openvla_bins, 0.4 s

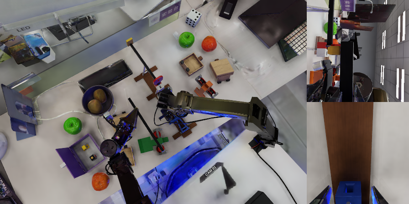R 93 45 1053, -6 16 98, 84 -53 14, 44. L -70 35 888, 47 -85 24, -3 -28 -96, 14. Camera 1062, 1 -23 -97

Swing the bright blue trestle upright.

128 127 127 128 129 130 88 128 128 128 128 128 128 0
